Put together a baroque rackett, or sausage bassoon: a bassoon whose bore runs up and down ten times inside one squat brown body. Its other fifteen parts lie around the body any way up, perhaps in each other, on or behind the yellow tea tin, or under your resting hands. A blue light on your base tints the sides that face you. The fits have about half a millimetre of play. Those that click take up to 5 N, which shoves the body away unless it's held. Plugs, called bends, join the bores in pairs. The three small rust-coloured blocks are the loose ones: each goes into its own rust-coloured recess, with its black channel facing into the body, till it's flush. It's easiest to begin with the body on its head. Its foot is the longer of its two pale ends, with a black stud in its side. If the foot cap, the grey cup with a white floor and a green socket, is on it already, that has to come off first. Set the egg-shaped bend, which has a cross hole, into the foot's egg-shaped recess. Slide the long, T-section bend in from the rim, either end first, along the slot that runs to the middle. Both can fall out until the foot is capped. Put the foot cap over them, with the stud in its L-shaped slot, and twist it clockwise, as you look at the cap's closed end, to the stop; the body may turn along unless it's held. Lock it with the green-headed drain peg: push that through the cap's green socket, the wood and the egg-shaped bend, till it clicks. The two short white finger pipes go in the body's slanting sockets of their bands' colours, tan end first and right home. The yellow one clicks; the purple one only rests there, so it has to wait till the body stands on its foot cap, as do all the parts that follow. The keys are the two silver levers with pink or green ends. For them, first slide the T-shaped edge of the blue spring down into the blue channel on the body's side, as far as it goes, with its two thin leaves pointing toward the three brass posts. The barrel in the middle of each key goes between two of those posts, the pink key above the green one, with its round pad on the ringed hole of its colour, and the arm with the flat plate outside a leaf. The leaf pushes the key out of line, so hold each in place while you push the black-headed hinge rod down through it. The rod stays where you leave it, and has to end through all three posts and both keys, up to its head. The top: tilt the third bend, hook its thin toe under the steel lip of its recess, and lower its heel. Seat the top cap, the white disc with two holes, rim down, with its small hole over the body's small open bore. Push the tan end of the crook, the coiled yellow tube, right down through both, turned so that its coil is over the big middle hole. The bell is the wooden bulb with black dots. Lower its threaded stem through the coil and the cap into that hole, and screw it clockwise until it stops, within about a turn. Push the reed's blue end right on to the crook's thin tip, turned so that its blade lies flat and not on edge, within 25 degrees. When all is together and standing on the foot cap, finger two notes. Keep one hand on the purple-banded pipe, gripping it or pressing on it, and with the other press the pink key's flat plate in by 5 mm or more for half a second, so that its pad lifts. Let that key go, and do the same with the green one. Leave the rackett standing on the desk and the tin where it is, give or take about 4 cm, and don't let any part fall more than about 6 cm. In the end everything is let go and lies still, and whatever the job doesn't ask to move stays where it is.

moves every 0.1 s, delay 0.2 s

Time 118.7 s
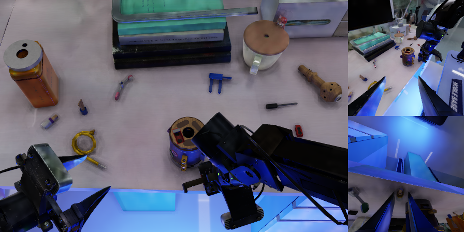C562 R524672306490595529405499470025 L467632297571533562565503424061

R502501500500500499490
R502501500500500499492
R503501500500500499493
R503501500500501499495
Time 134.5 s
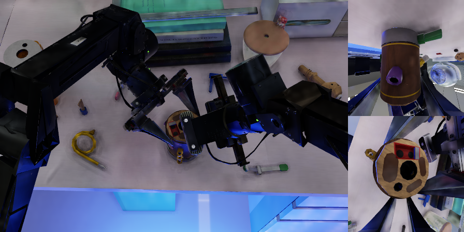C562 R514656327462587532473456586022 L505648323563551441568500573073

R510439483508503496500 L498499501
R510442479507504496500 L493495506
R509443478507505496500 L487492511
R503446476501511513500 L482489514505500497500
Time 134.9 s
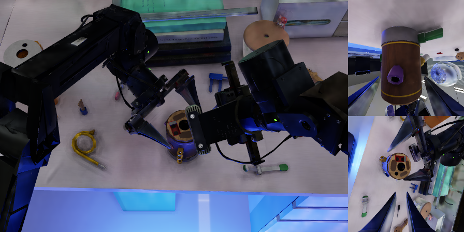C562 R517635322466584542473448581022 L505647323563550441569500573087

R498449475496517529500 L480488515511500493500
R491450472490518539495 L485490520518504490500
R485450471487516542495 L490490526524507488500
R482449470484513543500 L495496522532516490493
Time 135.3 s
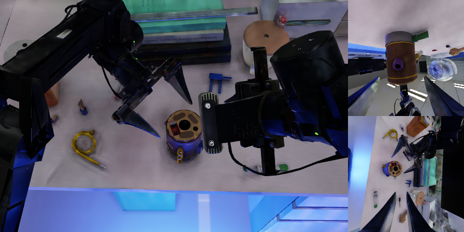C562 R517614314457575550496443582021 L499644328567550445568490573087

R482447470482511543500 L496503517537522493494
R488465482487507528500 L498505515541527495491
R494485493493503513500 L500505517542528495494
R497497500498501504500 L500507519541529496491
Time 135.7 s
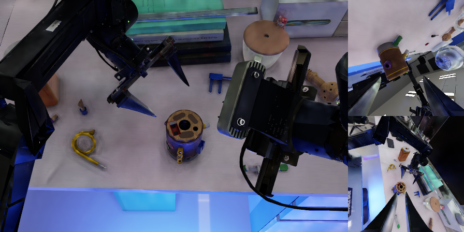C562 R512594304432555548533465588017 L497642336565561454576455547080

R497497500 L501507522542529496494
R498497500 L501507524542530498491
R498496500 L502505526542531499494
R499497500 L502503527542532500491
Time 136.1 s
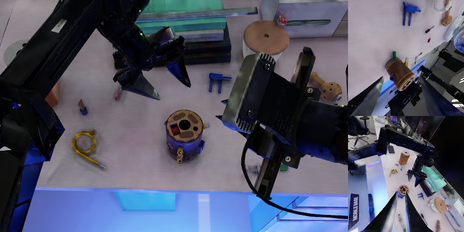C562 R511592303429553547537471588017 L498644342555577467579439491070

L502506527541532502494
L502504529541532504491
L503498531542532504494
L504496530542532506491
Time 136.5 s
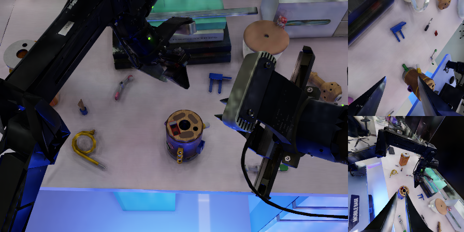C562 R511591303429552547537471588017 L499648350546588486563457436059

L504497530542531507493
L506497529542531509490
L508495529543531511493
L517498527537526512491
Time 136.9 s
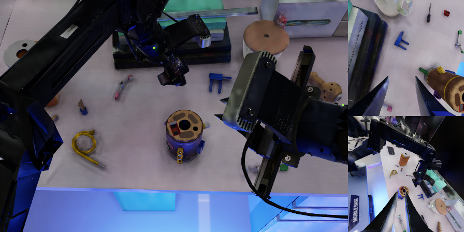C562 R511591303429552547537471588017 L500650358540591510530498405047

L525501527532521511494
L541511513522514509491
L552522501515509508494
L536515498508504505500
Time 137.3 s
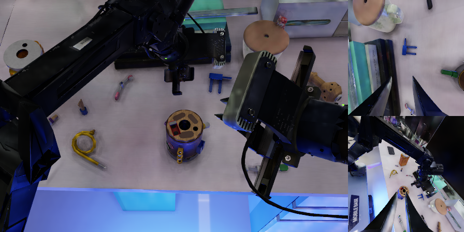C562 R511591303429552547537471588017 L508651365536587534496538407036

L514500504506500501500
L496491514505497500500
L494491514505497500500
L499493508504498499500
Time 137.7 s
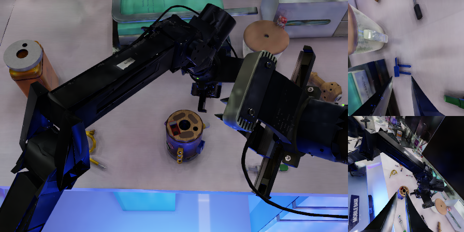C562 R511591303429552547537471588017 L520658362533587536485542411032

L500495505503498499500
L500494505503499499500
L500494504
L500495503
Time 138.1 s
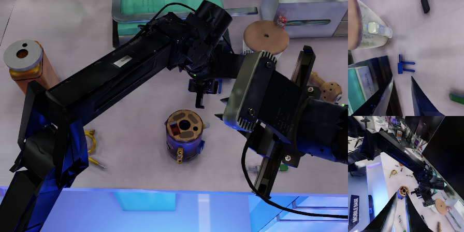C562 R511591303429552547537471588017 L519658364532586538487544411032

L500497502
hold
hold
L503507504
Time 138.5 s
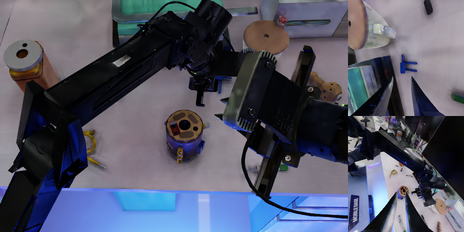C562 R511591303429552547537471588017 L520656365533586540487546412032

L505516508499499501500
L506522509
L504526505498500502500
L502519503
L503512503
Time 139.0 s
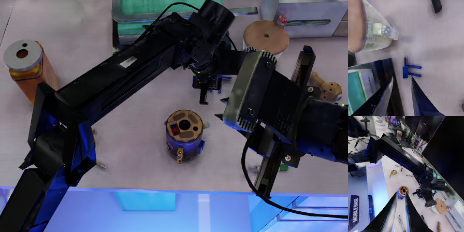C562 R511591303429552547537471588017 L522660368533585541488546412032

L503509503
L502509502
L501508500499500501494
L501506500499500501494
